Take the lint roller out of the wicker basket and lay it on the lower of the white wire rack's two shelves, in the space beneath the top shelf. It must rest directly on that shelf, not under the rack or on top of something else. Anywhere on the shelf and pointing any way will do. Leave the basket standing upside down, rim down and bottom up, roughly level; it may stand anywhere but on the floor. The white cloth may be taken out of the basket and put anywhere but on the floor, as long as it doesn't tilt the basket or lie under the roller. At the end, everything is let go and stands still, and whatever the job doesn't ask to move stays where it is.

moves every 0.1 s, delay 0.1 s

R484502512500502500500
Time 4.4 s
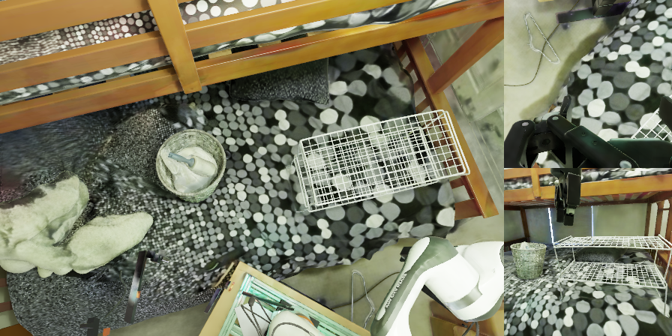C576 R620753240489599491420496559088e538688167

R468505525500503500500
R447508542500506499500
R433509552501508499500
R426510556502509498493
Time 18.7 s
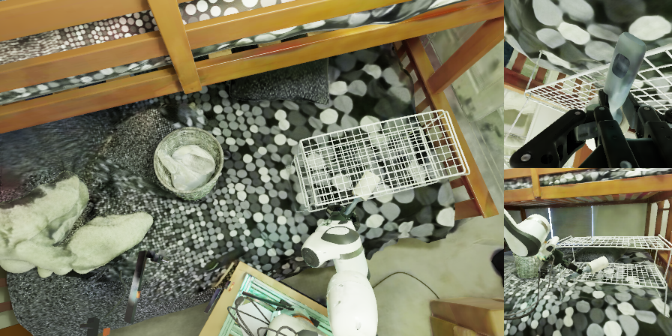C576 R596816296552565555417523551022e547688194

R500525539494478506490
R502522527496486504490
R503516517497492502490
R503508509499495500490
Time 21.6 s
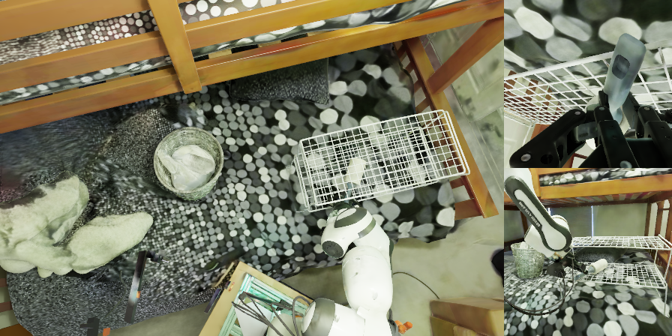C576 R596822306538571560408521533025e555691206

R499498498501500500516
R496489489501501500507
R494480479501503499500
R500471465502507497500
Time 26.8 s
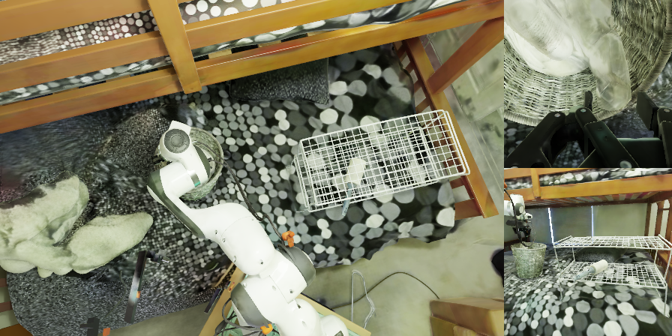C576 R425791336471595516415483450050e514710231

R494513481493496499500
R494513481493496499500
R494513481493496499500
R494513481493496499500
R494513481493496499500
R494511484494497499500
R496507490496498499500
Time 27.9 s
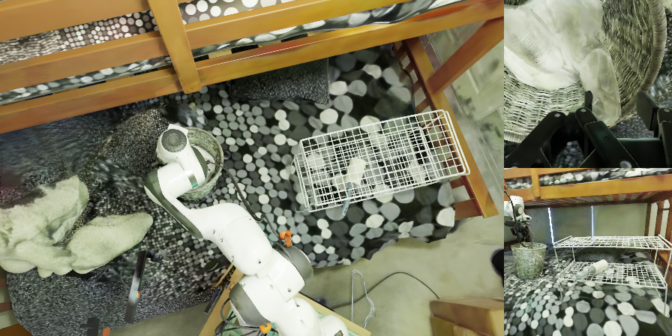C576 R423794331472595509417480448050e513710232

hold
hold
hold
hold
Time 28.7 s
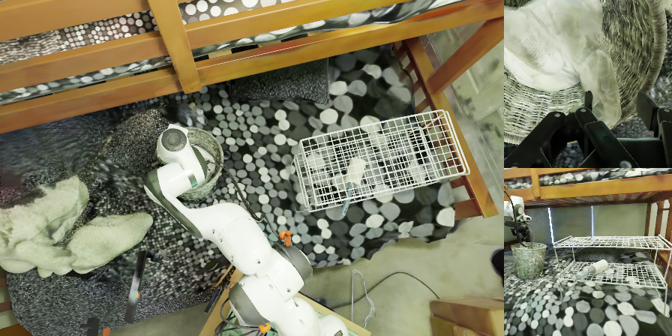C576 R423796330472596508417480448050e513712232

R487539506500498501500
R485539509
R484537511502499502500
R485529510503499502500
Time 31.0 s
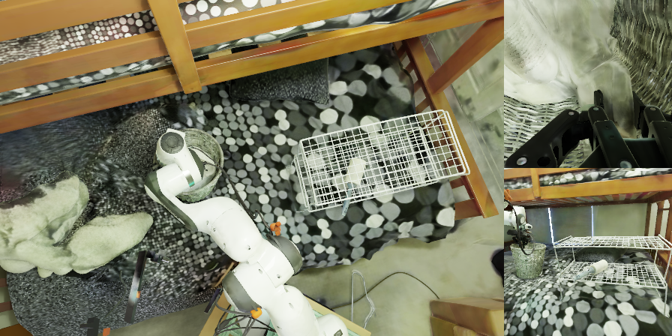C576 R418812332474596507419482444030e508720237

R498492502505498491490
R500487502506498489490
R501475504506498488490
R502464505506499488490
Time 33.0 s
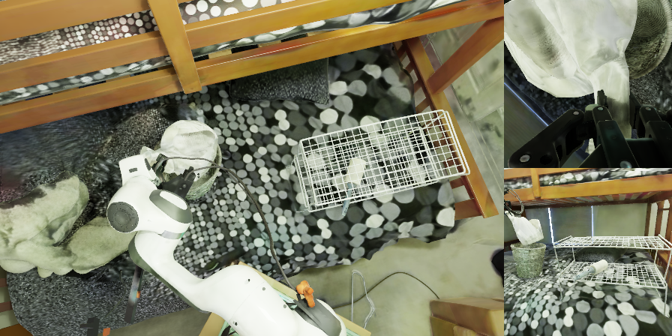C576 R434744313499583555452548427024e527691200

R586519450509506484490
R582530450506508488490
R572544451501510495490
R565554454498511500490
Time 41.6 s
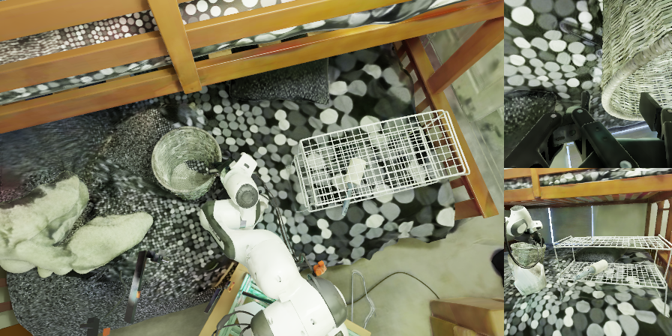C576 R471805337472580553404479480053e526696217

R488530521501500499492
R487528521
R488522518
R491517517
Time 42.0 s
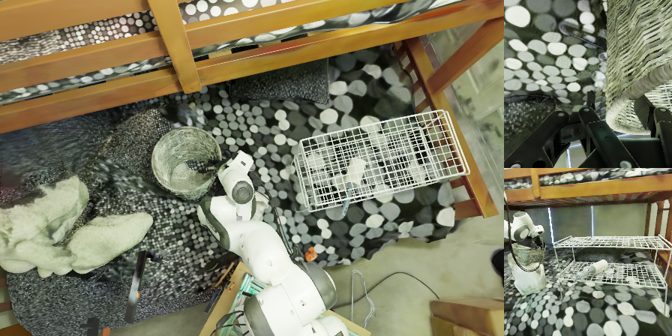C576 R469813341473580554404480480045e523701223

R494509512
R496504508
R497500505501500500460
R498499503501500500460
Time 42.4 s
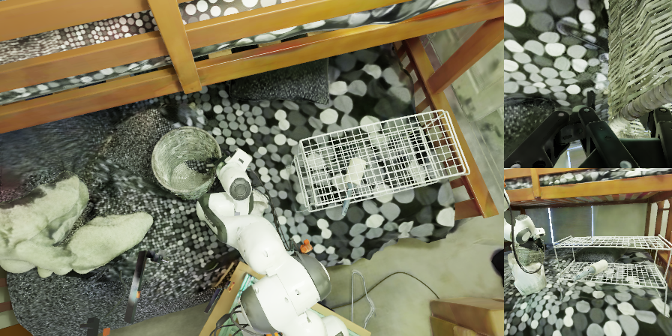C576 R467816344473580554404480481044e521704227

R499499502501500500460
R499499501500500500467
R499499500500500500476
R498499500500500500486
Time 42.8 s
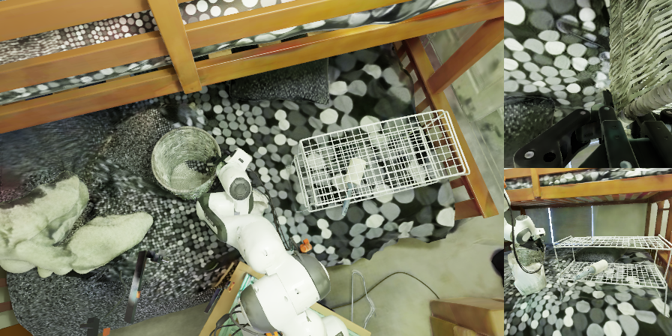C576 R467816345473579554404480481013e521704228

R499500499500499500488
R499500499500499500488
R499483500499499504488
R498467501498498508490
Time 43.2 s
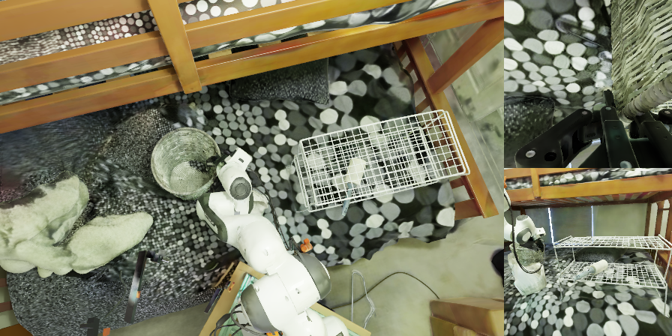C576 R467816345472579554404479481011e524704228

R500441507498494510490
R503419511497491511490
R505411513497488510490
R503411512497485508490
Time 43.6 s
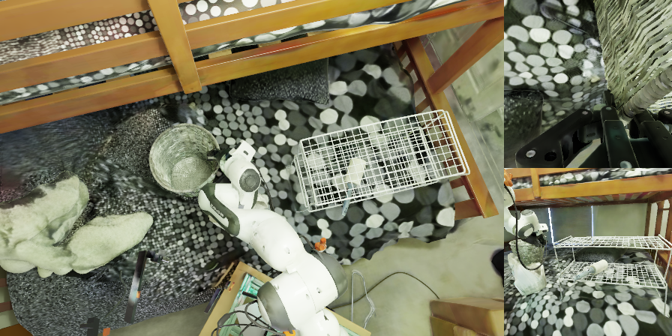C576 R467804349461576552408469477011e532702228

R506423503495485510490
R509434495493485514490
R518443485490487521490
R525447478488489525490
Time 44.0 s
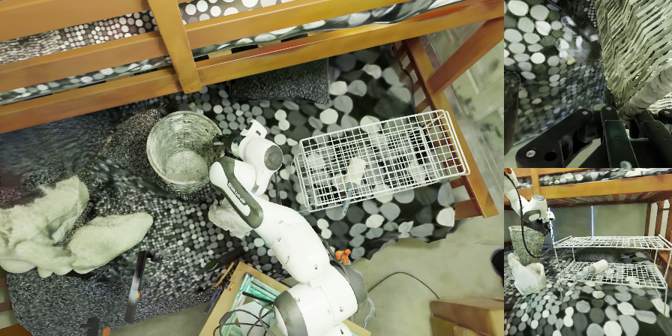C576 R471780352443571541418454466011e542697222

R530452472486491528490
R532455467485493529490
R532459463483494530490
R531462459482494530490
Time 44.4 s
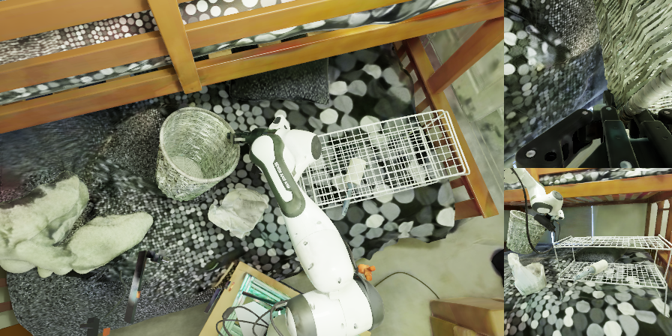C576 R483768347421555528438427470011e549695218

R534463455481494530490
R537464452481494529490
R541463447480494529490
R543462444479494529490
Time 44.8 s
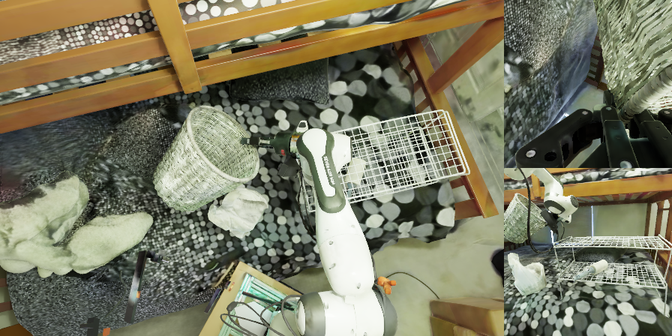C576 R496759338407532516465408480011e554695216

R545460440477494529490
R546458438475494528490
R548456435474493528490
R549455433473492528490
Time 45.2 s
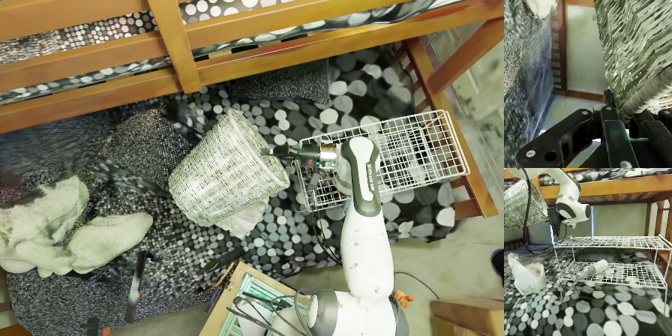C576 R513749324400505508495400496011e560695213

R551453431473491527490
R553453430472491527490
R554453430472490527490
R554455429471489526490
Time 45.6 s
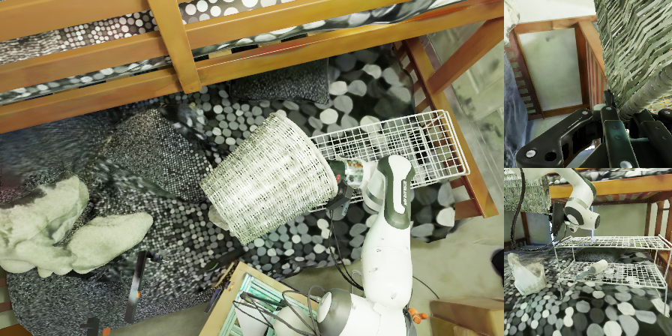C576 R531738308402479503522404518011e565694210

R553460432471488526490
R552465435470487525490
R549473440470485525490
R548480444470484524490
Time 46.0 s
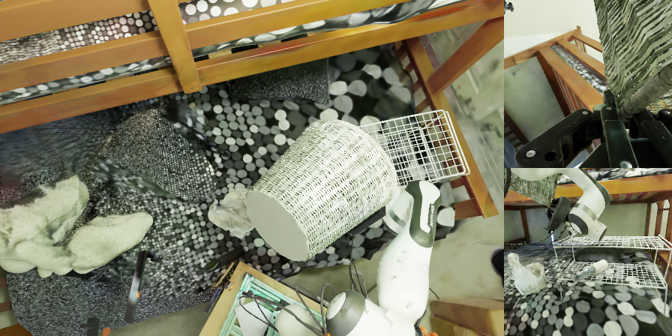C576 R548730294409458504540417539011e568695207

R546491451470482524490
R546500457470481524490
R544513465470479523490
R542524470471477523490
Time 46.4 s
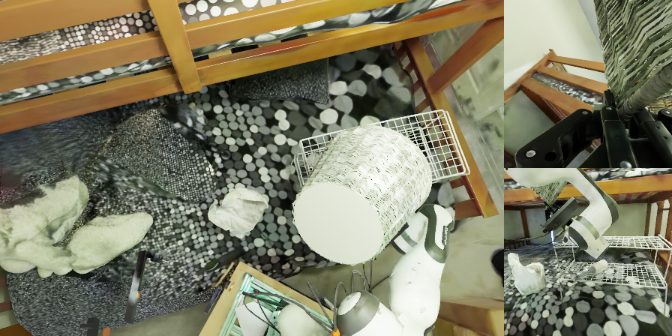C576 R565731282420440509550444566011e576697206

R538538477471474521490
R535550482472472519490
R533559487472471517490
R533563490474470515490e553554521
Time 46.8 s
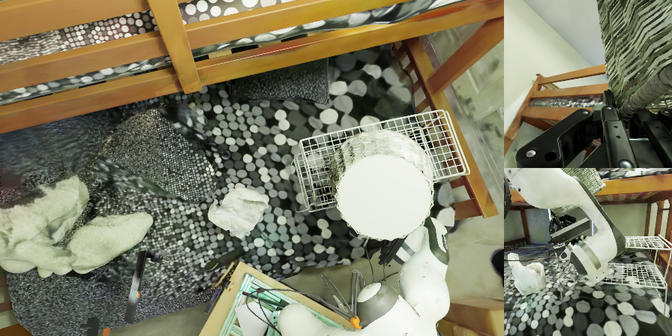C576 R574743280430431515547471583011e586705210

R530562494477472512490e547555520
R526559497480474510490
R518550501485478506490
R510541502489481503490
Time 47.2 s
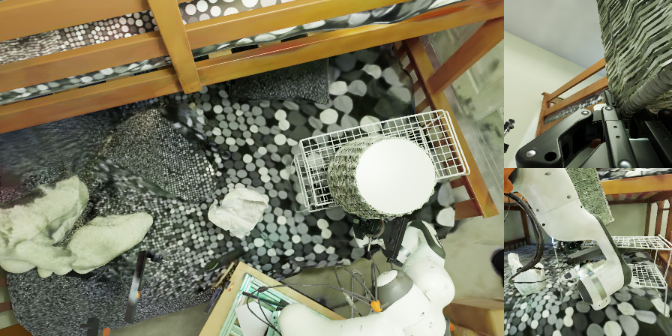C576 R584765282437425520533498594011e601721215

R503524499493485501490
R498510496496487499490
R495499493497488498490
R493494492498488498490
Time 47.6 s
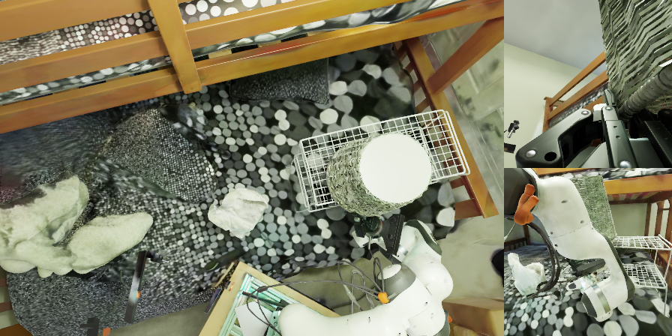C576 R587773284439424521529503596011e605729218

R492493491498488498490
R492493490498489498490
R492493490498489498490
R493493490497489499490
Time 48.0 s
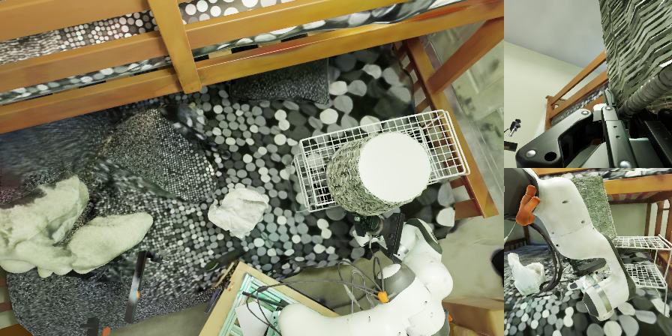C576 R586773284438424520529502596011e605729218

R493493490497489499490
R492493490497490499490
R492493490498490499490
R492493490498490499490
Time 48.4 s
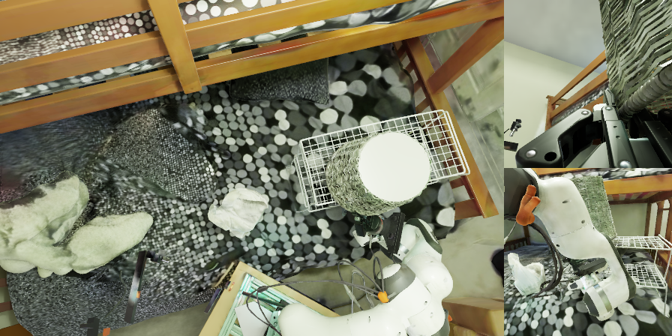C576 R587773284438424520528503596011e605729218

R492493490498490499490
R492493490498490499490
R492493490498490499490
R494493491498491499490
R496492492499494499490
R499493494500496499490
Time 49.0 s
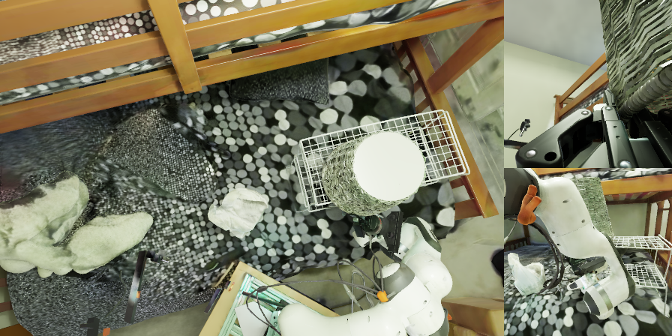C576 R585773283436425518522504597011e605729219

R501493494
R501494494
R501495494
R501495495
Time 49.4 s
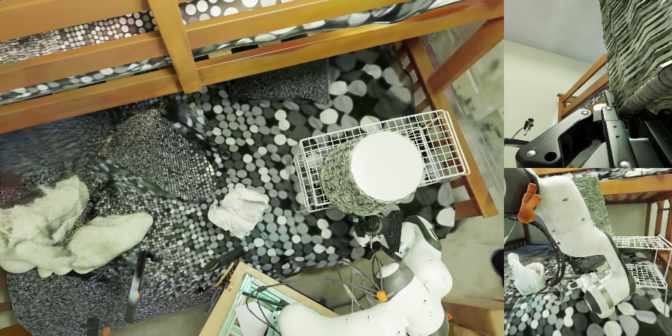C576 R584773283435426517520504598011e605729219

R501495495
R501497495
R501500495
R501501496
R501504496
R501507497
R502507497
R502509498
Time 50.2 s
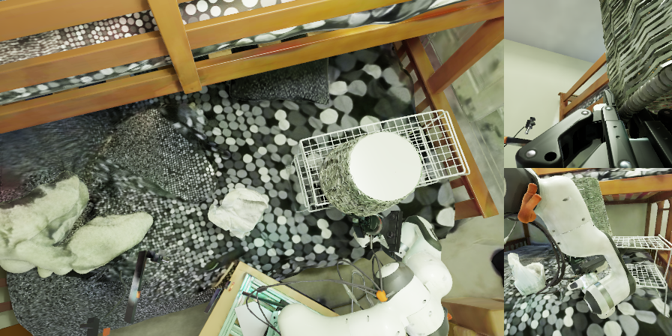C576 R584773283435426516520504598011e605729219

R502511498
R502511498
R502512498
R502512499
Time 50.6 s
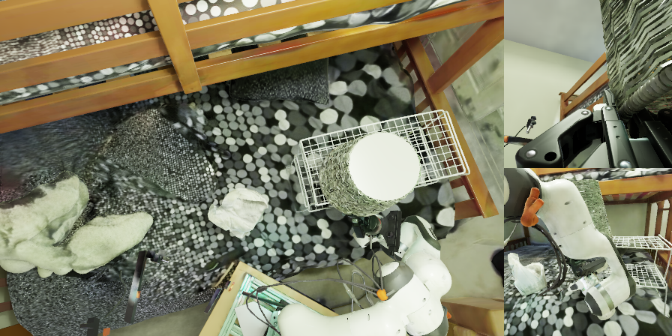C576 R584775283435426516519505598011e605730220

R501511499
R501512499
R500514499
R500500500500500500490
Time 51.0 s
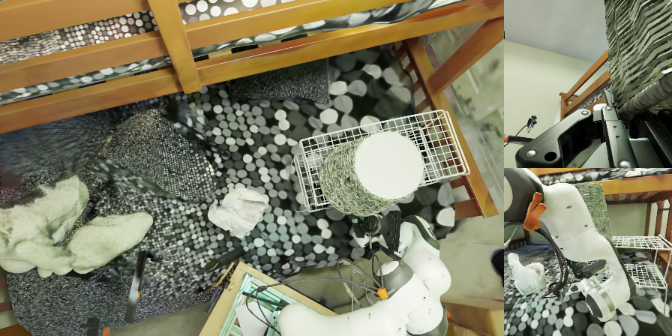C576 R585777283435426516519505598011e606732220

hold
hold
hold
R500500500500500500525
R501501500500500500525
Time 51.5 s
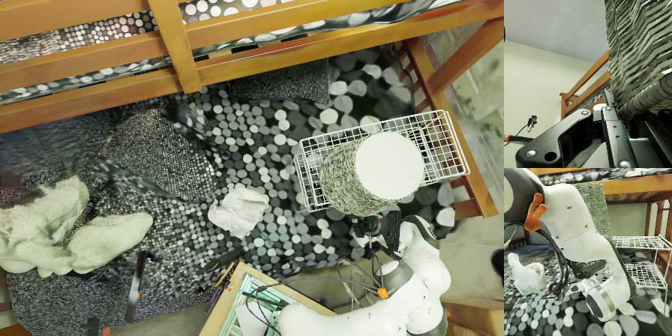C576 R585777283435426516519505598011e606732220

R501501500500500500525
R501501499500500500517
R501502499499500500507
R502502498
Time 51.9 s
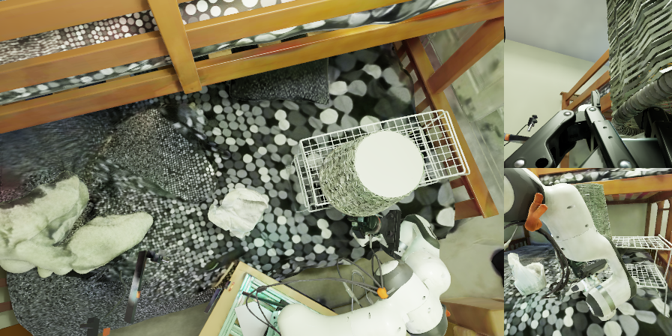C576 R585777283435426515518504598036e606732220

R506507497
R510512496
R517521494
R523529493
R529537491
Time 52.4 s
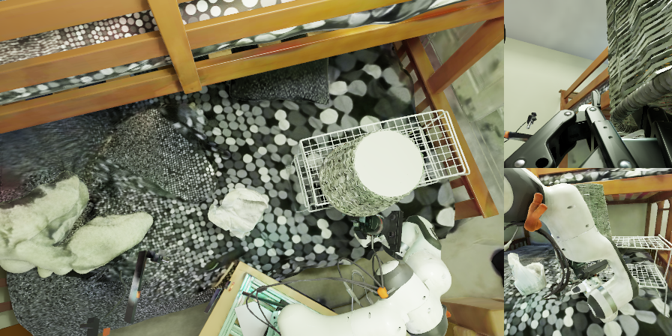C576 R587779282433427517519505598035e607735220

R533542490500499503500
R532540490500499503500
R530536490501499504500
R522526491501499503500
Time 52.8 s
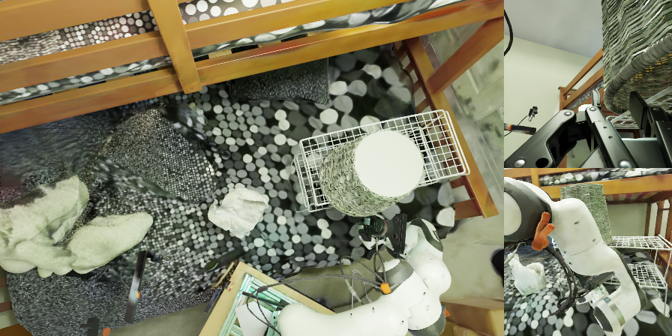C576 R595788281434427517520505598035e611742221

R515517493501498503500
R509511494
R506507495
R504505496
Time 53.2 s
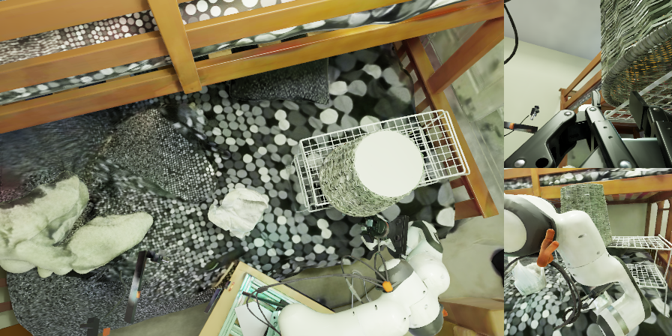C576 R597791280434426516519504598035e612747221

R504505496
R503506496
R503506496
R503506496
R503506496
R503506496
R503505496
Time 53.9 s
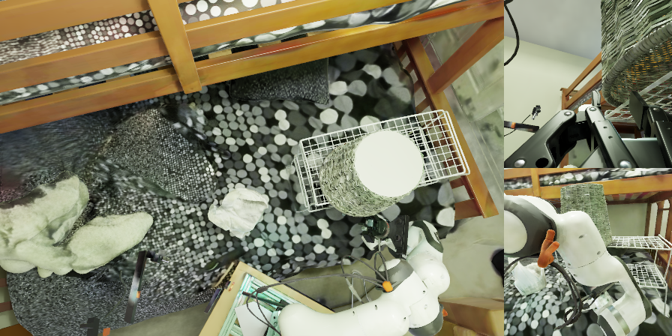C576 R598792280434426516519504598035e613748221

R503504497
R503502498
R503500499
R502499499
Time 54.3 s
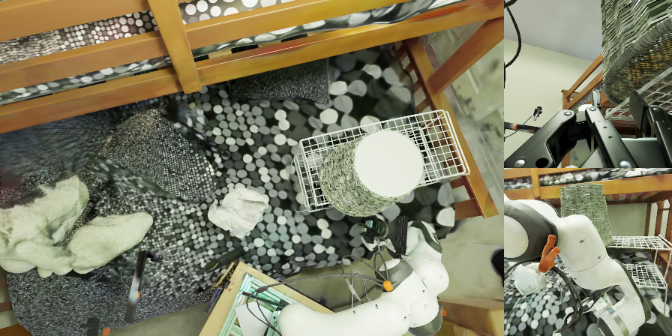C576 R598793279435426516518505598035e613750221

R502498499
R501498499
R501498499
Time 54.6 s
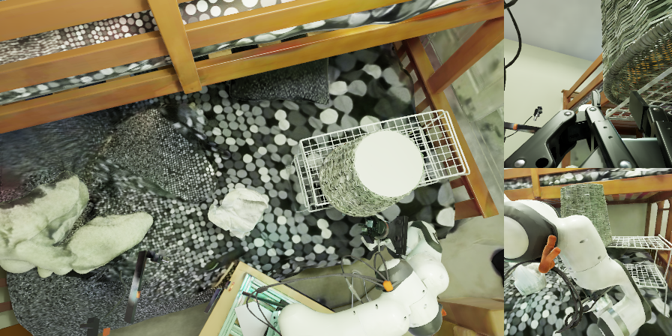C576 R598793280435426515518505598035e613750221

done
